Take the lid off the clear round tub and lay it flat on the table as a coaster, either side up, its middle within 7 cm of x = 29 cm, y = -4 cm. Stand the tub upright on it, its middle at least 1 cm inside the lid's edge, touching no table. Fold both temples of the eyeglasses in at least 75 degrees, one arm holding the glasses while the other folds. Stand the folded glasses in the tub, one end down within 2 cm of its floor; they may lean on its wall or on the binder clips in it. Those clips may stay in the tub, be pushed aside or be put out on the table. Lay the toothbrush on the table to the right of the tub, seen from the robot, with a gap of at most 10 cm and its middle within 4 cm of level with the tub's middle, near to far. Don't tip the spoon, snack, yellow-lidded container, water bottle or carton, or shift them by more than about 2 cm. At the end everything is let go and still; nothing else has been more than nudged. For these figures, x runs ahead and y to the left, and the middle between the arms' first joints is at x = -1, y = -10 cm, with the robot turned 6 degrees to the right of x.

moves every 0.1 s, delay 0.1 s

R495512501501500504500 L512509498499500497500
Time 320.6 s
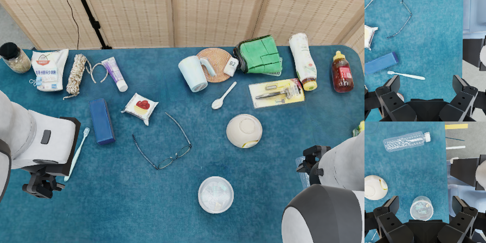C568 R559637266500600496491496400085e550550152 L434637280501600499494499400085e425550164

R489524503502499507500 L524518497499499495500
R490525503502499507500 L524519498499499495500
R490523504503499507500 L523518498499499495500
R488523505503499509500 L525517497499499494500
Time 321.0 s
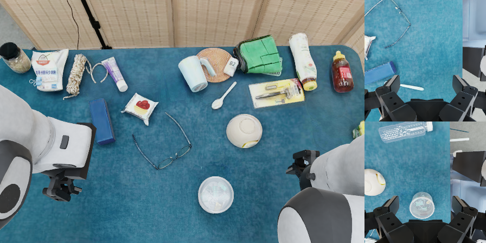C568 R555645267492600498492498400085e552549153 L442643279507600497495498400085e424549166

R486531504503499509500 L530523496499500493500
R492521503502499505500 L519515498500500496500
R492518504502499506500 L518513499499499496500
R489521504503499508500 L523515498499499495500
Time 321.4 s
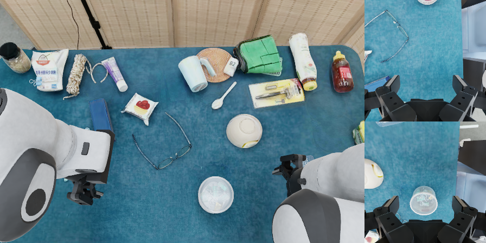C568 R551655268482598501494500400085e555547157 L452650278514599496495497400085e423547170

R486532504503499510500 L532524496498499493500
R491521503502499506500 L520517499500499496500
R492517504502499506500 L518513499500499496500
R489521505503499508500 L523515497499500494500
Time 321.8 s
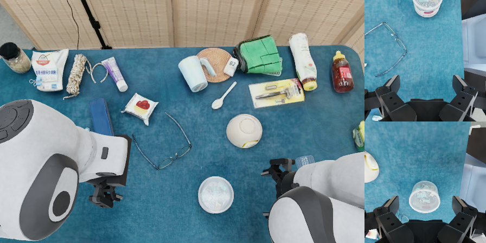C568 R547664269472596504495503400085e558545164 L461657277521598495496496400085e423545175

R486533504503499509500 L531524495498500493500
R492522503502500505500 L519517499499499496500
R491516505502499506500 L518513500500499496500
R489520504503499508500 L523514497499500494500
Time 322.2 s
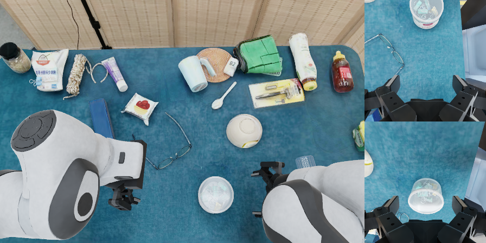C568 R542673270462592506496505400085e561543175 L470664276528596493497494400085e423544183

R488532505503499510500 L531523495499500493500
R493522504502499505500 L519517499499499496500
R493513506502500505500 L518513500500499495500
R492513504502500506500 L523515498499499494500
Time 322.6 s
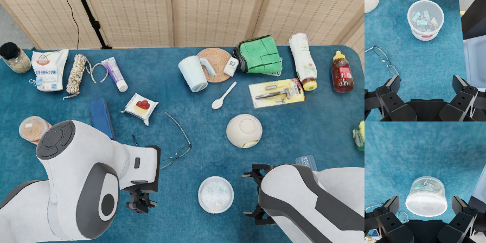C568 R538683271453588508497508400085e561543189 L480671274535593492497493400085e426542191

R491523502502499507500 L531524496499499493500
R496516504501499503500 L520517499499500496500
R498503505 L518512500500500495500
R499497501 L520512499499499494500
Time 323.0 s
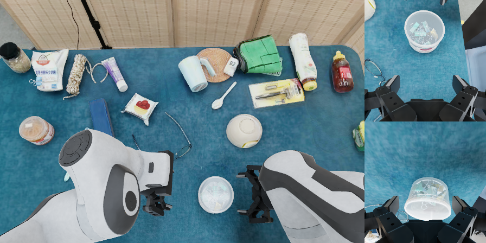C568 R535689272447585509497509400085e558543198 L489678273542590491497492400085e430542201

L525520496499499495500
L521518499499500497500
L516510500500500496500
L512507499500499496500
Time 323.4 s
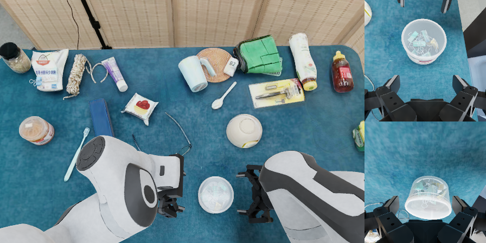C568 R535688272447584510497510401085e558543197 L498684272548587490497490401085e436543209

L510508499
L509507500500500499500
L508506500
L506505500499500498500
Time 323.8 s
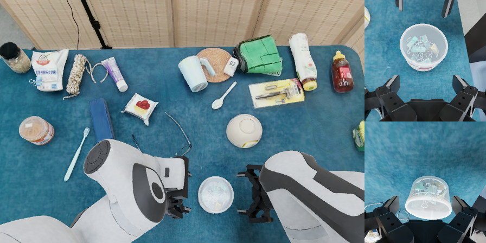C568 R535688272447584510497510401085e558543197 L501686272551586490498490401085e439544212

L506505499
L507505500500500498500
L506504500
L504503499
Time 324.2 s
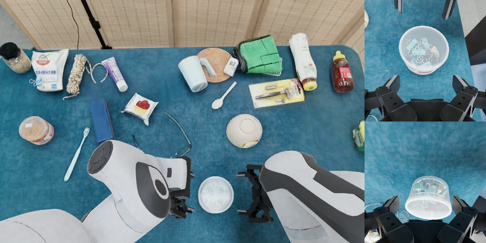C568 R535688272447584510497510401085e558543198 L504688271553584490497490401085e441545214

hold
hold
hold
R496511500 L506511500
R491521499 L511521500
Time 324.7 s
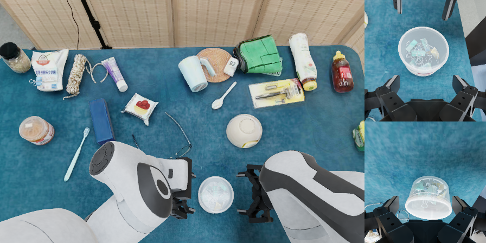C568 R535689272447584510497510401085e557543199 L504689271553584490497490401085e443546216

R487526500 L515527500
R487521502 L515522501
R488511503 L513511501
R489506500 L511506500
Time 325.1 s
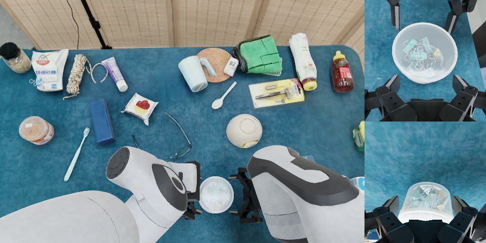C568 R531698272448585509497509400085e550545209 L510698271553584490497490401085e450549223

R489500502 L510502498500501499500
R492497504502499501500 L508501495
R493496506 L509500492499502499500
R491494508502499502500 L511499489499503499500
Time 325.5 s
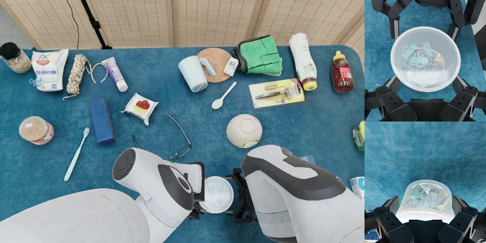C568 R528699272447585509498510400085e548546211 L512699271553584490497490401085e452550224

R492492508507500502500 L510497488493503499500
R492491508511500502500 L509496488488503499500
R493490508513500503500 L508494487486503498500
R492490509512500503500 L508495487487502498500
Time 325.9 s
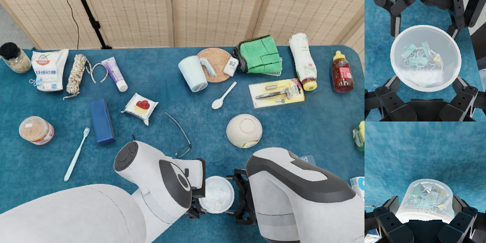C568 R529698272447583516499518402085e549545209 L512698271553583483496483402085e451550225

R492491508510500503500 L508496487489502498500
R492491507508500503500 L508497488491502498500
R494494503504498502500 L505496494495498498500
R497497499500497502500 L501495501498495499500
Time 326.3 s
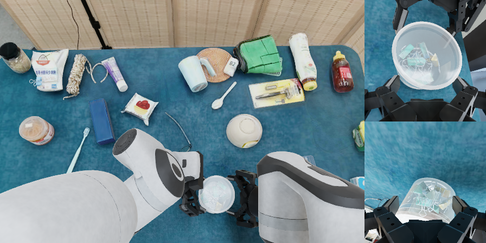C568 R529697272447581525500529404085e550545207 L512697270554580475497472404085e450551227

R499499497499491502500 L498494503499490499500
R502500496499487501500 L496494505500486500500
R502495494493491500500 L497490506507490501500
R498488493488496499500 L501485504512496502500
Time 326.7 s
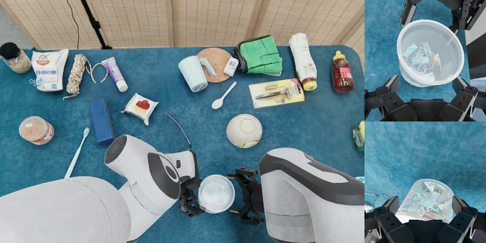C568 R530696272444581517510527404085e552545207 L510696271557580482510472404085e448549224

R496481496487497498500 L503481502514497502500
R497482494486498498500 L502482502513497502500
R499485493486498498500 L500483503513498502500
R499484495486498499500 L501483504513499502500
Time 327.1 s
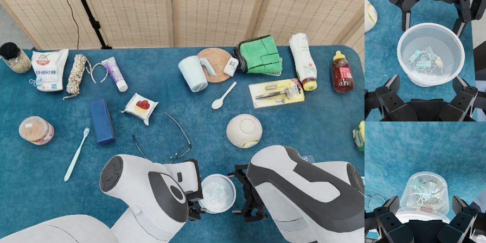C568 R530690272447585500514509401085e555544202 L510689272554584500514491401085e445546215

R498490496492499500500 L501489502508499500500
R498496496497499500500 L501496501
R498501496 L500501503
R497500497 L500500503
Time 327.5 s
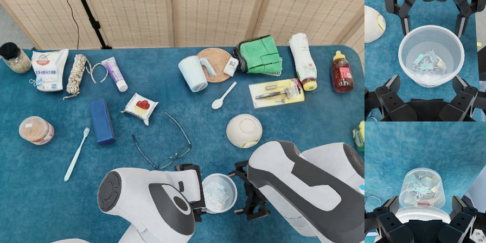C568 R531687271448585491515499401085e556543201 L510686272553584508515500401085e443545211

R497499497 L502499502
R497499497 L502499502
R498499497 L501499502
R498500497 L501499502
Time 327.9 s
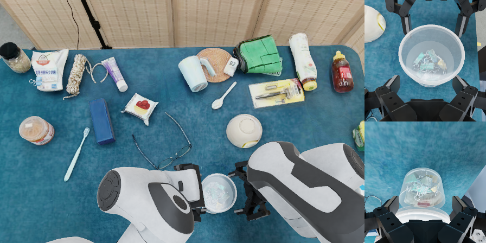C568 R531687271448585492514499401085e556543200 L510686272553584508515500401085e443545211

R498500498 L501499502
R498500498 L501499502
R498500498 L501499502
R498500498 L501499502
R498500498 L501499502
R486500497 L489499501500499501500
R475500496500499499500 L478499500500499502500
R464500495500499497500 L467498499500500503500
R463500494500500496500 L466496498499500503500
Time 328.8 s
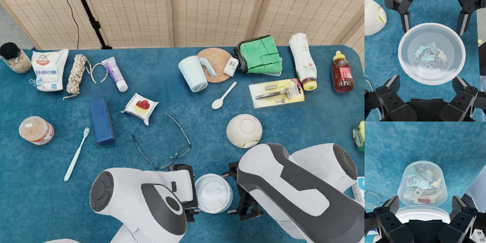C568 R524686271449586492515499401085e555543200 L504686272551586508515501401085e441544210

R470500494 L473497499
R470500495500499498500 L473497499500500501500
R467501495500499498500 L470497499500500502500
R466501495 L470497499
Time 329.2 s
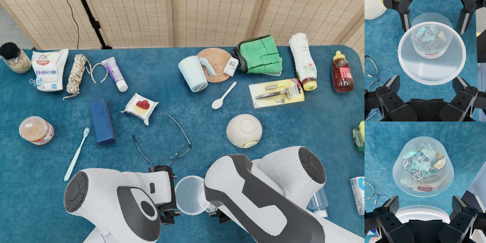C568 R512686269453588492515500401085e552543199 L491686270548588507515500401085e435543205

R467505495500500498500 L472500499500499501500
R467507496 L472504500500499501500
R468508496500499498500 L473505500
R469513496 L475509500500500501500
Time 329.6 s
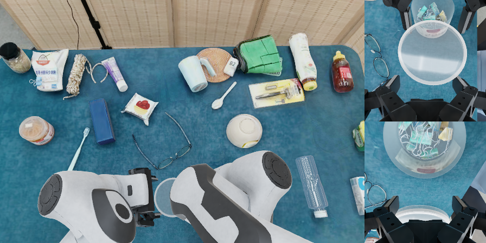C568 R499688268456589493515500401085e546544202 L477688269545589507515500401085e431542202

R471519496 L478514501
R473520496 L479518500
R474520498 L481518502
R477516499 L485515503
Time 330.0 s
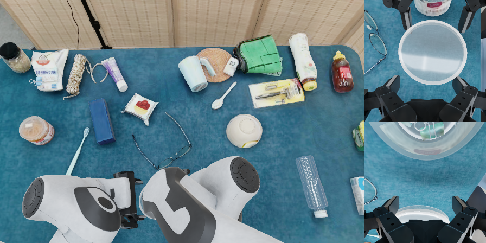C568 R489695267457590493515499401085e537547208 L467695268544590507515500401085e432543207

R478516498 L486515502
R484511498 L492509502
R489509498 L497507502
R492509498 L499507502
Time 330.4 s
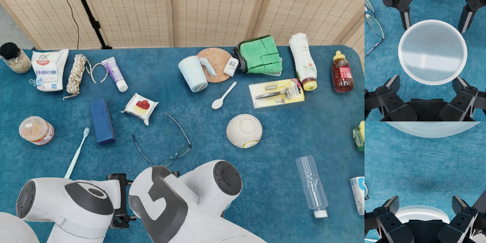C568 R482700266457590493515500401085e530550213 L461700268544590507515500401085e434544214

R491512498 L499510502
R492509499 L500507503
R494507499 L502505503
R495506498 L503504503
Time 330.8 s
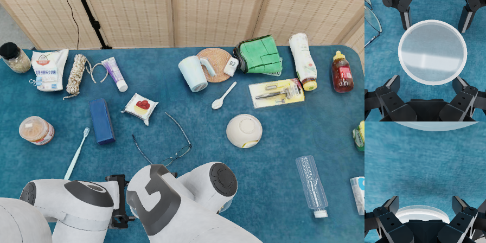C568 R481704266457590493515499401085e527552216 L459704267544590507515500401085e436545219

R495508498 L503506503
R495508499 L503506503
R495507498 L503505503
R496504498 L503502503
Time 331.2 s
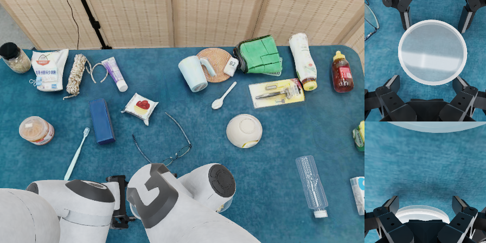C568 R481707266457590493515500401085e525553217 L459707267544590506515500401085e438547223

R496501498 L504499503
R496500498 L504498503
R496500498 L504498503
R496500498 L504498503
R496500498 L504498503
R496500498 L504498503
R496500498 L504498503
R496500498 L504498503
R496500498 L504498503
R496500498 L504498503
R496500498 L504498503
R496500498 L504498503
R499499503500500500500 L500498498500500500500
R503499507 L497498493
R510487508500501499500 L489485493
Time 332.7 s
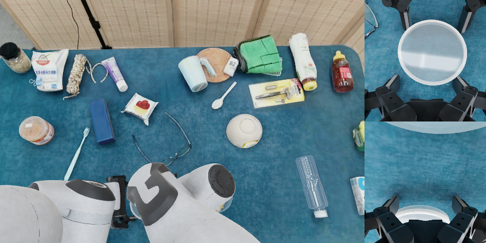C568 R480707266457590493515500401085e526553217 L459707267544590507515500401085e437546222

R518475508 L481472494
R529467511501502494500 L472459500500502495500
R538469515501504488500 L467458500500505492500
R536478517501504485500 L467466499499505491500
